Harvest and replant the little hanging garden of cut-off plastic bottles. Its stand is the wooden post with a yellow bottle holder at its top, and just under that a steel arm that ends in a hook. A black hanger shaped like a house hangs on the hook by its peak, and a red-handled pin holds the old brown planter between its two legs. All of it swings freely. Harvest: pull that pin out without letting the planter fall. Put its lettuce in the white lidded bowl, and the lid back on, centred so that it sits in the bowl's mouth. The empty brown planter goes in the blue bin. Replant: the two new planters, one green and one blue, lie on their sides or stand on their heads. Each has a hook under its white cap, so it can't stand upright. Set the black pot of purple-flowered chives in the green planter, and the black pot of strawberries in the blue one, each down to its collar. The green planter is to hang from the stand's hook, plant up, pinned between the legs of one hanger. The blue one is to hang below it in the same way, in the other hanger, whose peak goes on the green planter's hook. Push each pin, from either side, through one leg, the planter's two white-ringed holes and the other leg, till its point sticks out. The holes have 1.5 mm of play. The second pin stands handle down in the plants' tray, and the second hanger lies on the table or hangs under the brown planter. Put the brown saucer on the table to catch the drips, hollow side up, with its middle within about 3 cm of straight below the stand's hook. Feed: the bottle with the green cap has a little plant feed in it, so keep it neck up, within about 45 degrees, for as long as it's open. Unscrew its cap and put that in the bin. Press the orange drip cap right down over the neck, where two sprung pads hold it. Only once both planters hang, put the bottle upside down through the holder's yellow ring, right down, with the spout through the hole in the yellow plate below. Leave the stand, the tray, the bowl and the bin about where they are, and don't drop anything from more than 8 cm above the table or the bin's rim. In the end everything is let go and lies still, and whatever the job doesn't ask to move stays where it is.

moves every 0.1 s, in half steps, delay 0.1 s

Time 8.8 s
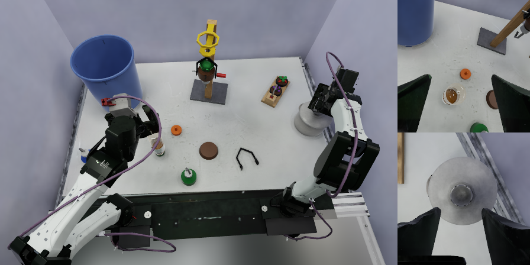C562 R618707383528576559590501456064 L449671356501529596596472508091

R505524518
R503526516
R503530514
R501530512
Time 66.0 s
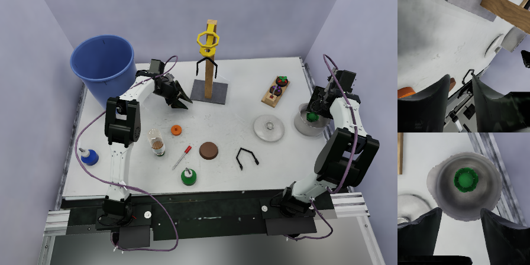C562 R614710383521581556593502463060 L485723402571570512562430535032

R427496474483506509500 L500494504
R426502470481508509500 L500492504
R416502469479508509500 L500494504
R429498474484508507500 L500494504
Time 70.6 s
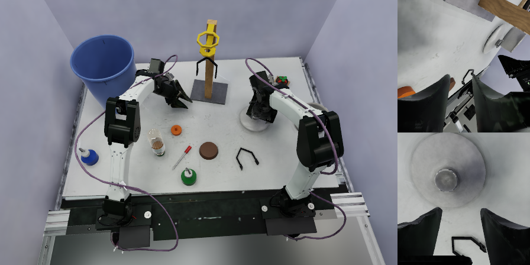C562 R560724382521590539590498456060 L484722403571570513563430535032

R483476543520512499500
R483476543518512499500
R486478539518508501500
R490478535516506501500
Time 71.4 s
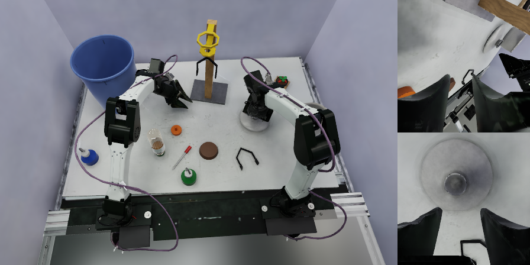C562 R557723385524587542588499452060 L484722403571570513563430535032

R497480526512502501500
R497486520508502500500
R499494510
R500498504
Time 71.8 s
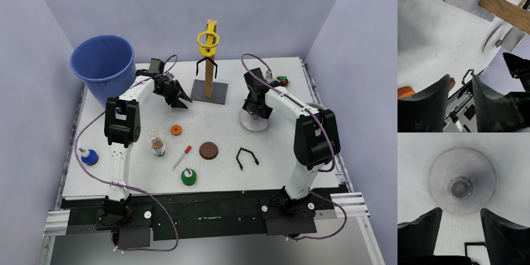C562 R557721388524585546587502451060 L484722403571570513563430535032

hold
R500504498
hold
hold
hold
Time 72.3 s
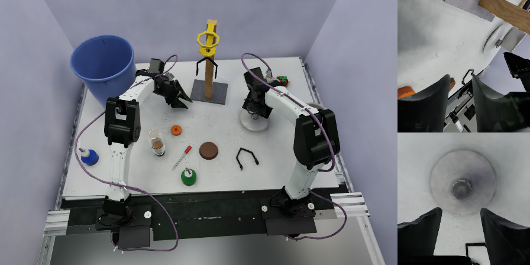C562 R557721389524585546587502451060 L484722403571570513563430535032

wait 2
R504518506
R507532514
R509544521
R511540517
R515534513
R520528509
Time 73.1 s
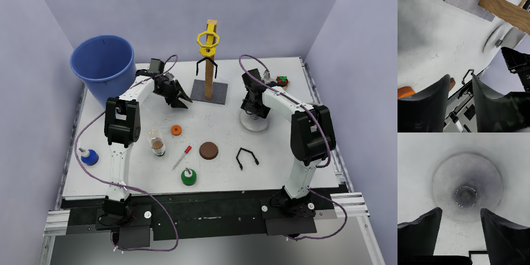C562 R556726392524585547587502451060 L484722403571570513563430535032

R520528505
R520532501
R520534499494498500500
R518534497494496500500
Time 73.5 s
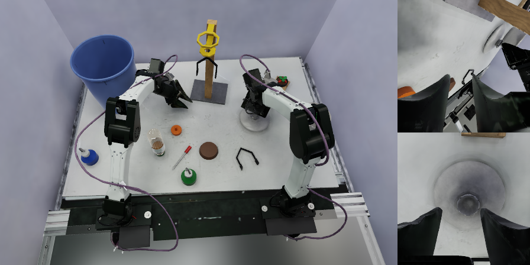C562 R557727394524584548586504450060 L484722403571570513563430535032

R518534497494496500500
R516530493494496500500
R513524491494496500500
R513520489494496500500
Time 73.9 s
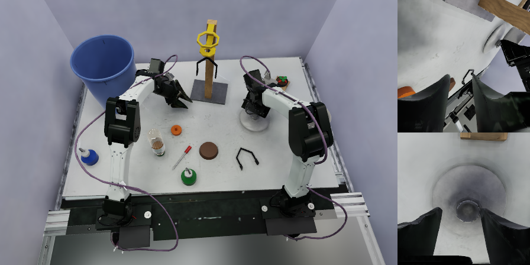C562 R558730396525584548586503450060 L484722403571570513563430535032

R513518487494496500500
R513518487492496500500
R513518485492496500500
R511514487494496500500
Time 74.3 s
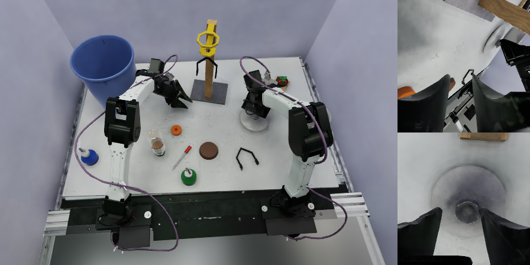C562 R558731396525584548586503450060 L484722403571570513563430535032

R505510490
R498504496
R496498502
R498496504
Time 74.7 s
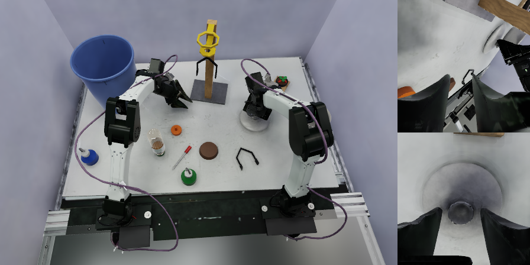C562 R559733394524585546587501451060 L484722403571570513563430535032

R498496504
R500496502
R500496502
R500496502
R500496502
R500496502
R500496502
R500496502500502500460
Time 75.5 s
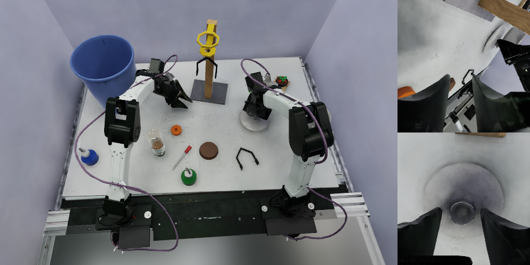C562 R559733394524585546587502452060 L484722403571570513563430535032

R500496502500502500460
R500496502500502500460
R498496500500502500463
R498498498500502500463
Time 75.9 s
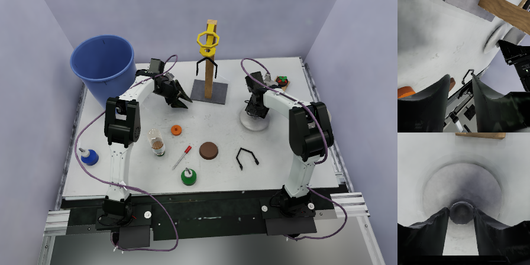C562 R559732394524585547587502452038 L484722403571570513563430535032

R498498498500502500463
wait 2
R498466506504502502490
R495436514508502504490
R495418514508502504490
R495408512510502505490
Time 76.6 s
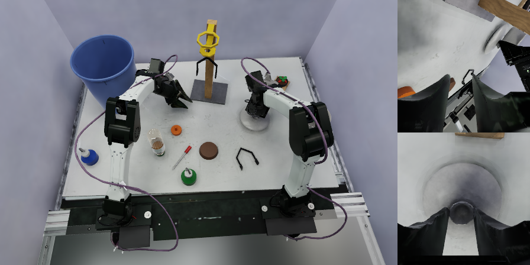C562 R559730395524585546587501452038 L484722403571570513563430535032

R498392502508502502490
R500382494
R501386490
R503396486
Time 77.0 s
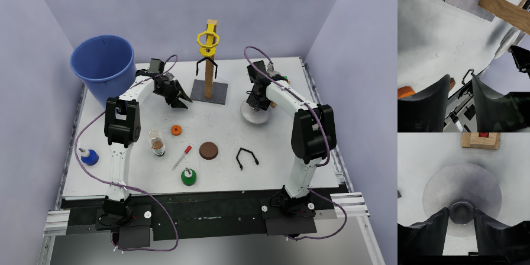C562 R558717397524584549587504452038 L484722403571570513563430535032

R517428479498502500490
R529454476
R558464475494504500490
R579462477
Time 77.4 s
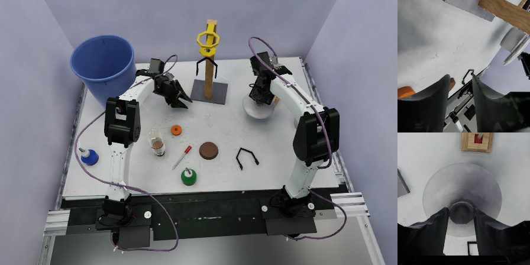C562 R560709396524584548587503451038 L484722403571570513563430535032

R594454475
R565460480
R560468475500496498490
R560482471496494498490
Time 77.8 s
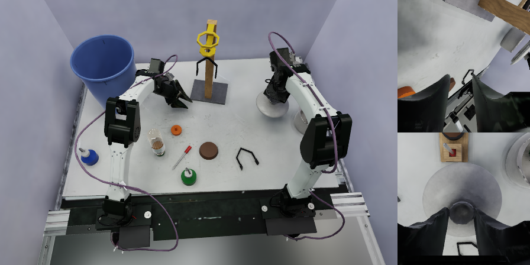C562 R573704395526584547584504446038 L484722403571570513563430535032

R576488466494496498490
R568486472494496500490
R568484470498496500490
R566486470498494500490
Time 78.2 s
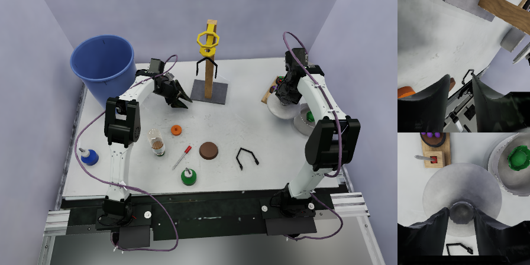C562 R586703392528585545583502445038 L484722403571570513563430535032

R576488466
R564488474
R564492476502494500490
R562496476504494500490
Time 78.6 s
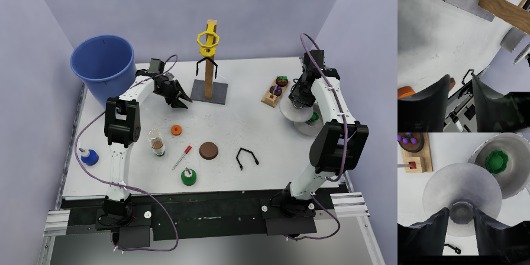C562 R597702387528586542582501443038 L484722403571570513563430535032

R570500476504494500490
R561496480506496498490
R551496487506494498490
R537498490508492498490
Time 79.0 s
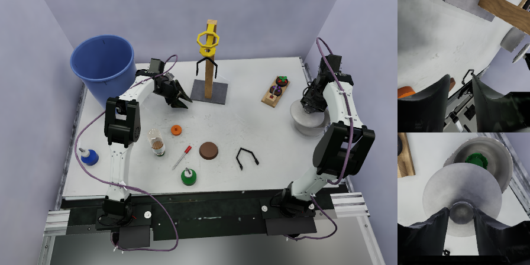C562 R608704383528587540581501441038 L484722403571570513563430535032

R535500490508492498490
R533500490508494498490
R526494494508494498490
R522492499508494498490
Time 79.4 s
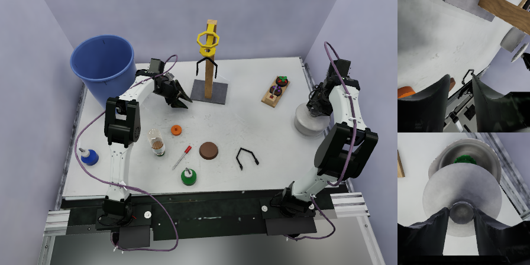C562 R613706380528587540581501442038 L484722403571570513563430535032

R518492499508494498490
R516492499508494498490
R516494497508496498490
R516494497508496496490
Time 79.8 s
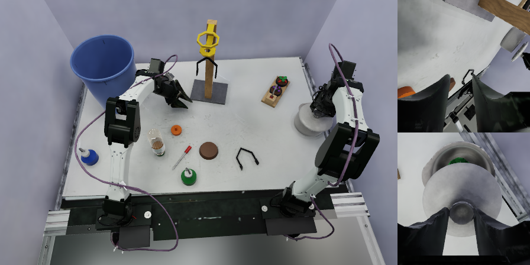C562 R616707379528587540581501442038 L484722403571570513563430535032

R512490499508496496490
R508488502508494496490
R504486504508494498490
R502486504508496498490
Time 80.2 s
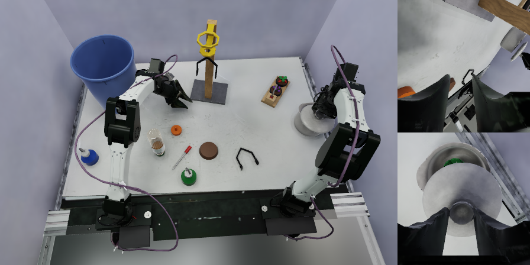C562 R617708379528587541581501442038 L484722403571570513563430535032

R502486504506496498490
R502486504506496498490
R502488504506496498490
R502492502
